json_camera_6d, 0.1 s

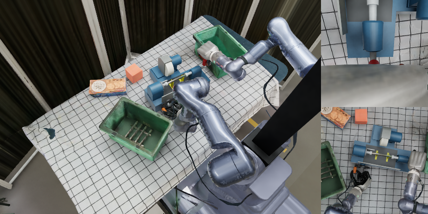R 236 -239 1234, -4 46 89, -49 -78 38, 22, tips -12 96 115, -28 116 143, -27 72 89, -41 85 76, -54 84 63. L 25 25 1194, -88 2 47, 47 -1 88, 33, tips 2 97 116, 18 127 137, 22 85 85, 38 88 75, 62 88 84. Camera 1081, 0 -53 -85
{"right": {"position": [0.236, -0.239, 1.234], "rotation": [-0.871, 0.416, -0.260, -0.488, -0.784, 0.383], "gripper": 0.022, "thumb": [-0.012, 0.096, 0.115], "index": [-0.028, 0.116, 0.143], "middle": [-0.027, 0.072, 0.089], "ring": [-0.041, 0.085, 0.076], "little": [-0.054, 0.084, 0.063]}, "left": {"position": [0.025, 0.025, 1.194], "rotation": [-0.025, -1.000, 0.005, 0.475, -0.007, 0.880], "gripper": 0.033, "thumb": [0.002, 0.097, 0.116], "index": [0.018, 0.127, 0.137], "middle": [0.022, 0.085, 0.085], "ring": [0.038, 0.088, 0.075], "little": [0.062, 0.088, 0.084]}}

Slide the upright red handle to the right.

{"right": {"position": [0.241, -0.241, 1.237], "rotation": [-0.871, 0.416, -0.263, -0.490, -0.783, 0.383], "gripper": 0.008, "thumb": [-0.012, 0.096, 0.116], "index": [-0.028, 0.116, 0.143], "middle": [-0.027, 0.072, 0.089], "ring": [-0.041, 0.085, 0.076], "little": [-0.054, 0.084, 0.063]}, "left": {"position": [0.038, 0.020, 1.179], "rotation": [-0.094, -0.995, -0.029, 0.462, -0.069, 0.884], "gripper": 0.033, "thumb": [0.001, 0.097, 0.115], "index": [0.018, 0.126, 0.137], "middle": [0.022, 0.085, 0.085], "ring": [0.038, 0.088, 0.075], "little": [0.062, 0.088, 0.084]}}
